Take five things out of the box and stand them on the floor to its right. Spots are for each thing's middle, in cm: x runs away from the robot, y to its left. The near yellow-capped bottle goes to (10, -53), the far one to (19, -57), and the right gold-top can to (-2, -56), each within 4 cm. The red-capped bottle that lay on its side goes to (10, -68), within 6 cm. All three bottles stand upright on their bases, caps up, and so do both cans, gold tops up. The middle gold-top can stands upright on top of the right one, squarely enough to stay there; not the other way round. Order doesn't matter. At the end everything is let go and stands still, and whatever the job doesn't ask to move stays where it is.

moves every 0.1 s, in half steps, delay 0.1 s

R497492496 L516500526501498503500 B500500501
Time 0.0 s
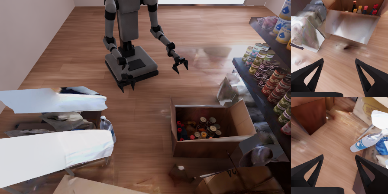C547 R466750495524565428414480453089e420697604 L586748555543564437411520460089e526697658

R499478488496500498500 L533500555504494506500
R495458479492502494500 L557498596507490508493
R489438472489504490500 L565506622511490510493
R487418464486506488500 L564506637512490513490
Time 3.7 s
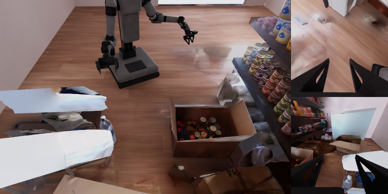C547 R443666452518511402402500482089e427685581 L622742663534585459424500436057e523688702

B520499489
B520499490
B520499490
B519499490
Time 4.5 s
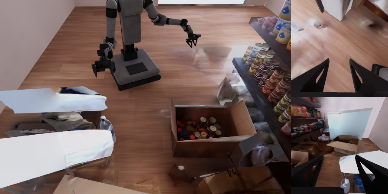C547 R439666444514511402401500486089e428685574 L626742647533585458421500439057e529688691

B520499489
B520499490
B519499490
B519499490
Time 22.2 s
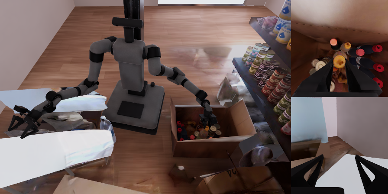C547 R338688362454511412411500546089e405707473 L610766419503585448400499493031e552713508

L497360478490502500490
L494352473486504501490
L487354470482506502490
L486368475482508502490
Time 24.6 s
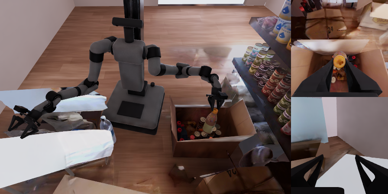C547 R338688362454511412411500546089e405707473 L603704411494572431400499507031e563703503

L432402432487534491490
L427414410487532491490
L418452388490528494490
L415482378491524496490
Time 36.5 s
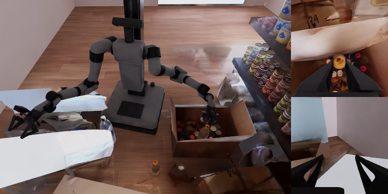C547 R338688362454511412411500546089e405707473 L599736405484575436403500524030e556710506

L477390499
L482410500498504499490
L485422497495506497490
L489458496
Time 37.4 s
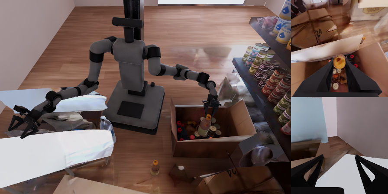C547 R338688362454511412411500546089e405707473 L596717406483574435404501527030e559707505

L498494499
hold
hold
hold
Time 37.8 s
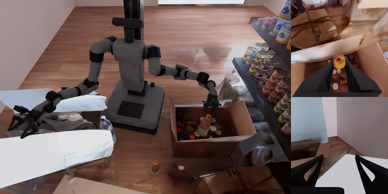C547 R338688362454511412411500546089e405707473 L595716406483574435404501527030e559706504

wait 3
L488474495
L477446491496504499490
L461406476489508496490
L451390468487508499490
L440390446484512500490
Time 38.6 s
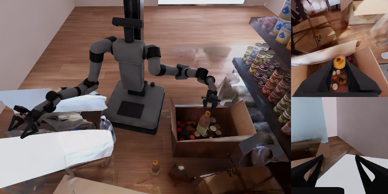C547 R338688362454511412411500546089e405707473 L590703403481572433404502529030e562704501

L436396429481516498490
L430438404484516502490e522478427
L427470386484514502490e512486419
L426518386493510504490
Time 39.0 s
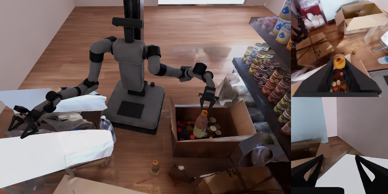C547 R338688362454511412411500546089e405707473 L573687384472563428408505540030e566700487

L433536393495504503490
L430560406499498504490
L431578418503496503490
L434590429507494503490
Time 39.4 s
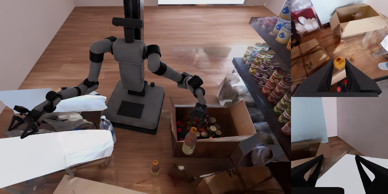C547 R338688362454511412411500546089e405707473 L559697367469563429410503543030e563702475

L433594434507492502490
L430598441506492501490
L427602445506494501490
L427606452506494501490
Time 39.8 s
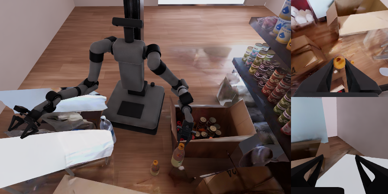C547 R338688362454511412411500546089e405707473 L544717355471567432408500539030e555707467

L428608456506492499490
L427610460506492499490
L425610462506494499490
L427616468504494499490e443516477
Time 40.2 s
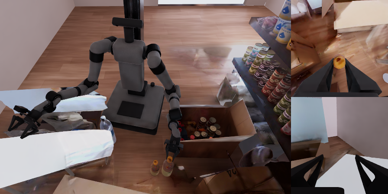C547 R338688362454511412411500546089e405707473 L529744347476572435406499534030e542712461

L429618472503496497490
L439624478503496497490
L444624480
L460610487
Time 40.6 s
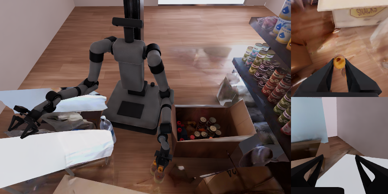C547 R338688362454511412411500546089e405707473 L519769343479574436405500531030e532714456

L474598494500500498490
L484572494
L486552493
L485530489
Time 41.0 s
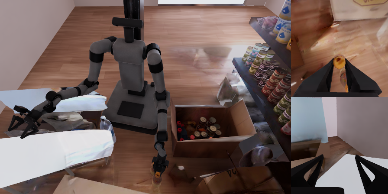C547 R338688362454511412411500546089e405707473 L518786343480575437405500530030e526713453

L487522489
L489514490
L488512493
L486510493
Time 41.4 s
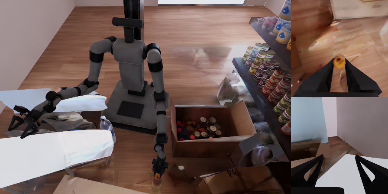C547 R338688362454511412411500546089e405707473 L518791343481575437405501530030e524711449

L486508495
L486500493
L486498493
L488498495
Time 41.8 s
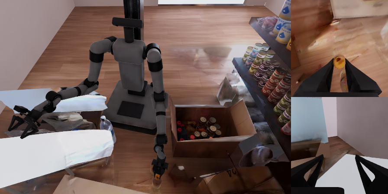C547 R338688362454511412411500546089e405707473 L518793343481575437405501530030e523710448

L489498496
L489498496
L488498495
L489498496
L491500498
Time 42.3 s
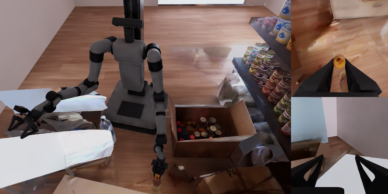C547 R338688362454511412411500546089e405707473 L517792342480574436405501530030e523710447

L496500499
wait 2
L498500500500500500521
L498500500500500500521
L499504502500500500520
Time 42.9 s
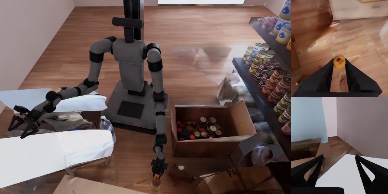C547 R338688362454511412411500546089e405707473 L516790340480573435405501531047e523710448

L500516510
L501504512
L502488510
L500456502
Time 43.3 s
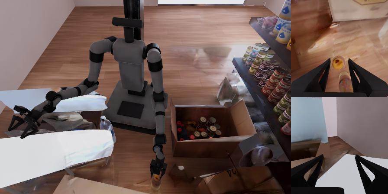C547 R338688362454511412411500546089e405707473 L514788340479573435405500532050e524711449

L512444505504498499500
L521412509498508500500
L530388513491520504500
L552382529482534504500
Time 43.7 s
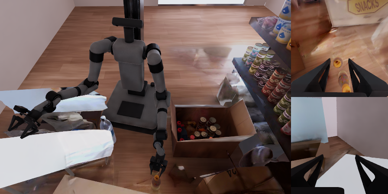C547 R338688362454511412411500546089e405707473 L514772341474571435407499536050e530713455

L568390543480542503500
L580404559479546499500
L574408567477548497500
L573422579476550493507
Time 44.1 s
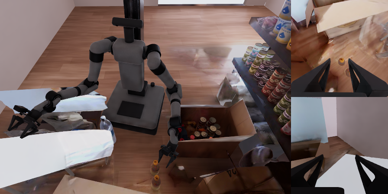C547 R338688362454511412412500547089e405707473 L525747348452559435422505562050e550711468

L573436589475550492507
L578462603476548487509
L579476613478546485505
L583502616481542480507
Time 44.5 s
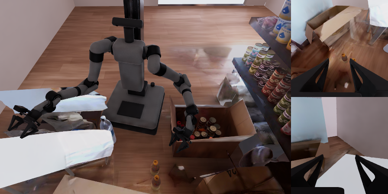C547 R338688362454511412412500547089e405707473 L540731365434550444449525582059e562707483

L589516614480536478505
L587534613481530474507
L590544610482526469500
L588566602490522465500
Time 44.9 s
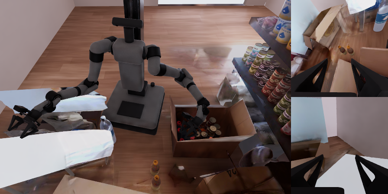C547 R338688362454511412412500547089e405707473 L559734390430554454481548586067e564705496

L591580595493516461500
L589590586500512457500
L588594575506508455500
L584596568514502455500
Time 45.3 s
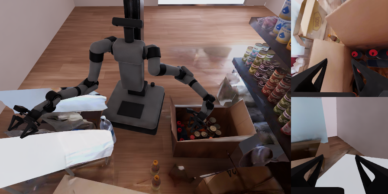C547 R338688362454511412412500547089e405707473 L576752407444573459505552586067e563705500

L584596566518498455500e483518504
L579596563524492455500e474526504
L572596559529486458500
L564582550531484460500
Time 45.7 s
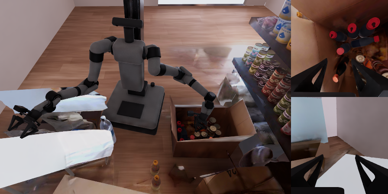C547 R338688362454511412412500547089e405707473 L593773422473593475516530594067e561707501

L558572546531482460500
L545564543527484467500
L532558540524486472500
L529542534519488477500e475522500
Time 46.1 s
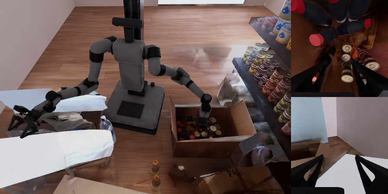C547 R338688362454511412412500547089e405707473 L602785428498600491510510599067e558710502

L519532526514492482500e476522495
L509516512508494492500
L504504501
L501498496
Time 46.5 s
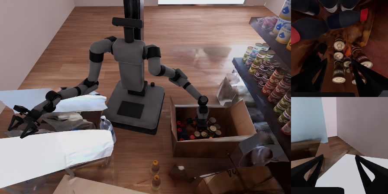C547 R338688362454511412412500547089e405707473 L605790433508600500506500600067e555712502

hold
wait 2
L500530502
L499560502500498498500
L499584504
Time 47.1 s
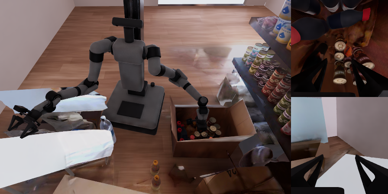C547 R338688362454511412412500547089e405707473 L605796433509600500506499600067e555713500

L504586501
L507568496
L512548489
L514532488
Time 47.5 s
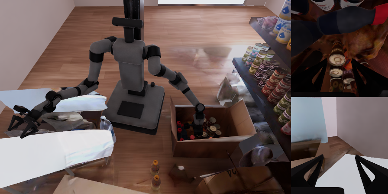C547 R338688362454511412412500547089e405707473 L604812435508600501505499600067e555713492

L510524491
L509518494
L509516496
L509512496
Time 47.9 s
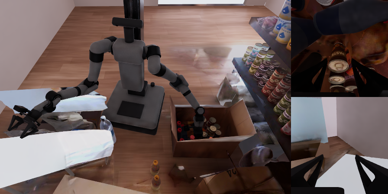C547 R338688362454511412412500547089e405707473 L604816434508600500505499600067e556712487

L507508496
L507504496498500500460
L508502498500500500460
L508498500500500498460
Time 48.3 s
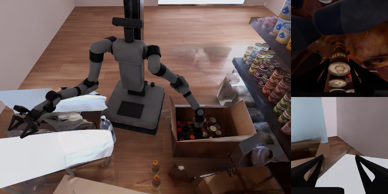C547 R338688362454511412412500547089e405707473 L605818434508600500504500600051e557712483

L506498499500500498460
L503498497500500500460
L506498501500500500460
L504486501
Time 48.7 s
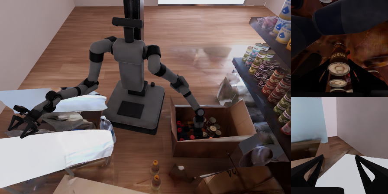C547 R338688362454511412412500547089e405707473 L605818434508600500504500600048e557711483

L504474499
L501458498
L497454505
L496434509
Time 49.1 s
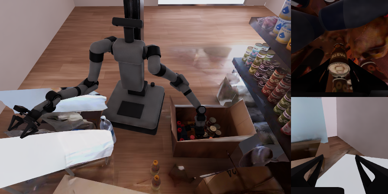C547 R338688362454511412412500547089e405707473 L607809432509600499505500600048e557712491

L494418510
L495400503e496496567
L492392500498502500490e495494557
L484380477489512498490
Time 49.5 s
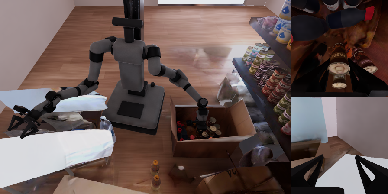C547 R338688362454511412412500547089e405707473 L606792432509600500505500600048e556712501

L480372460481520498490
L469386450478526501490
L472398451479524499490
L477424462483520498490e495504497
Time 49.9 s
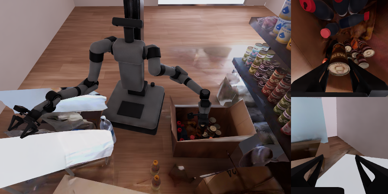C547 R338688362454511412412500547089e405707473 L601765423508598483520515597048e556711507

L477436466485518497490e494506493
L487466480490508500490
L493486489
hold
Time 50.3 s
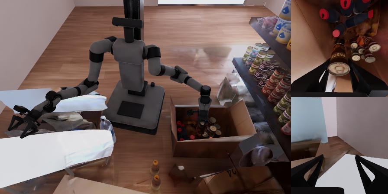C547 R338688362454511412412500547089e405707473 L599757419508597477528520594048e555711507

hold
L482478486494508501490
L464456472488516501490
L442426454479526497490
L426414450477532497490
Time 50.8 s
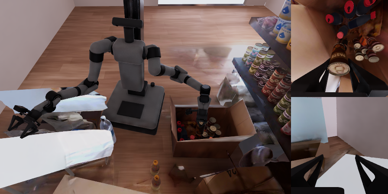C547 R338688362454511412412500547089e405707473 L592749414506595469537527589048e555710507

L413406447475536498490
L410408450477534497490
L403410447479534497490
L396412445481534496490
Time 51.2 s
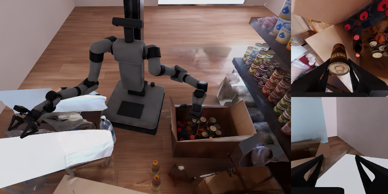C547 R338688362454511412412500547089e405707473 L574731404497589454556540573048e556710505

L389432440485530499490
L381448434490528502490
L378490431501522506490e539476447
L382514428506516507490e543470440
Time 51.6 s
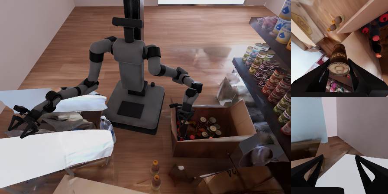C547 R338688362454511412412500547089e405707473 L551721392486586450567545559048e560708497

L388552435512510505490
L395566441512502505490
L403576456511492503490
L404582468509486504490
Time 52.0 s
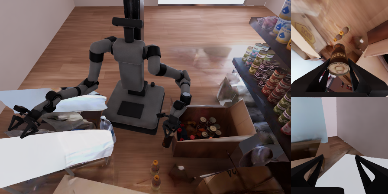C547 R338688362454511412412500547089e405707473 L532734383481589459566542562048e564706488

L405586490507478502490
L406588504507470502490
L408586526505462503490
L412584538505458503490
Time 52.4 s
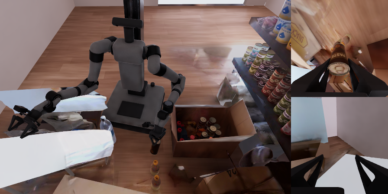C547 R338688362454511412412500547089e405707473 L513754383488592464554537576048e557711484

L422592542513456501490
L430610542522454499490e417544495
L455624527532460494490e422530465
L469622509535470492490
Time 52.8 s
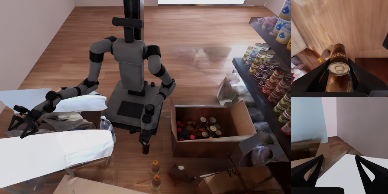C547 R338688362454511412412500547089e405707473 L498777392499597474528525593048e542720485

L490614492533478490490
L487608491531486493490
L486596493517494496490
L485586489
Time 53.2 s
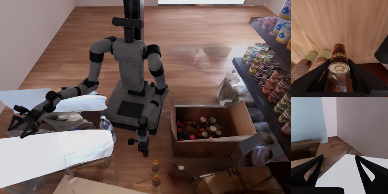C547 R338688362454511412412500547089e405707473 L497804394510599500515499599048e527723473

L488566493e472496468
L494552493e478494470
L495534489
L489524490
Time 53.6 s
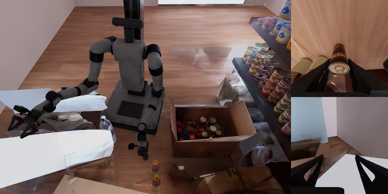C547 R338688362454511412412500547089e405707473 L497816394510599500515499599048e522722468

L492516492
L496514493
L494508493
L496500493
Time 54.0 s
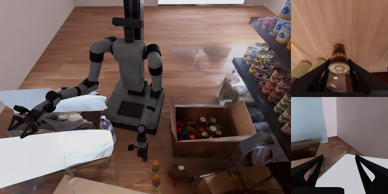C547 R338688362454511412412500547089e405707473 L497819394510600500515499599048e519721466

L496498493
L498498492
L496498493
L496498493
L497498495
hold
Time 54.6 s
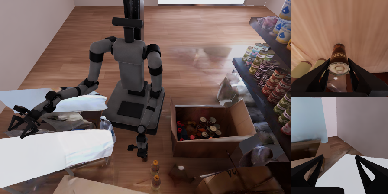C547 R338688362454511412412500547089e405707473 L496819393509600499515500599048e519721465

hold
hold
L500500498500500500522
L500500498500500500522
L500500498500500500520
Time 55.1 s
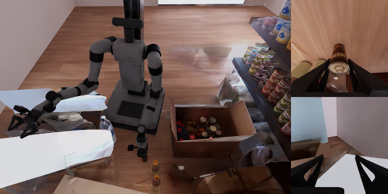C547 R338688362454511412412500547089e405707473 L496819392509600498515500599065e519721465

hold
L501490506
L501474504502498501500
L503440503
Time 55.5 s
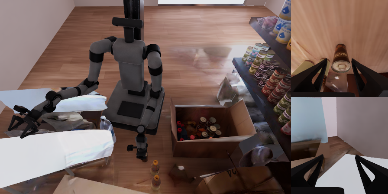C547 R338688362454511412412500547089e405707473 L495816391508600497515501599068e520721466

L507420513
L501402512487490507500
L500396508473480517500
L514394509470484520500
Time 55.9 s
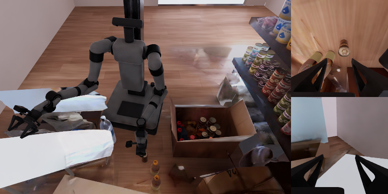C547 R338688362454511412412500547089e405707473 L493792388501599485507515599068e530722475

L530392505469490518500e565496565
L550388486472498511500e575484539
L558392478479508507500
L574400466486518501500
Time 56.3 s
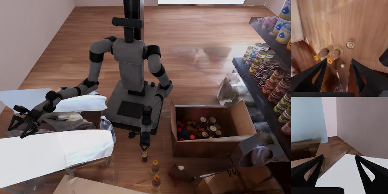C547 R338688362454511412412500547089e405707473 L501767384491593465502535594068e541720484

L577406463491524498500
L584418463494524493500
L587418460494524493500
L596422471494522493500e563454487
